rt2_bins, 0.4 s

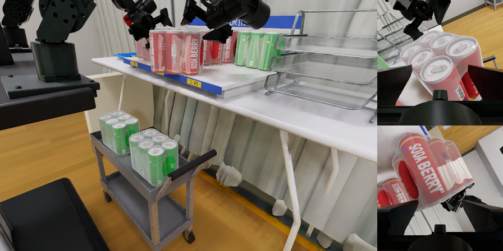R 407 -163 184, 6 93 -36, -87 23 44, 86. L 389 -9 183, 0 -97 -26, -92 10 -38, 86. Camera -86 -667 205, 61 65 -45, 73 -68 2

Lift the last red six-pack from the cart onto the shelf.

0 124 135 132 135 127 116 0 126 128 135 141 114 97 0
